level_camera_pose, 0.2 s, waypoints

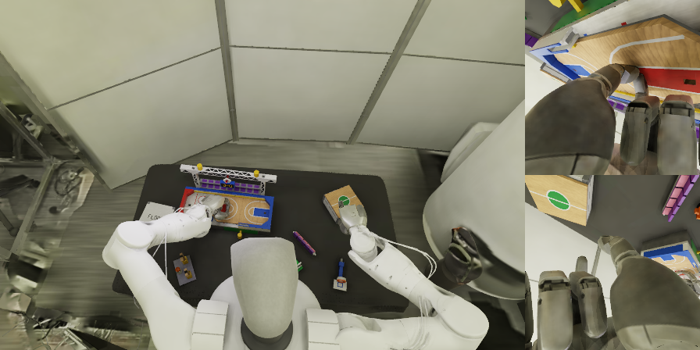R 333 1103 529, 9 87 49, -15 49 -86, 27, tips -49 -72 197, -46 -106 197, -28 -73 99, -8 -77 94, 10 -84 84. L -126 1253 612, 41 90 11, -18 -3 98, 0, tips -41 90 185, -42 95 185, -28 77 99, -7 79 94, 11 85 83. Camera 1320, 2 84 54, 100 -2 0
R583776382509587549485549414027t500500500i500500500m500500500r500500500l500500500 L468813403541590511482497598000t500500500i500500500m500500500r500500500l500500500

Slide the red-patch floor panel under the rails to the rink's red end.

R583776382509587549485550414029t500499500 L468814404541591511481497598000
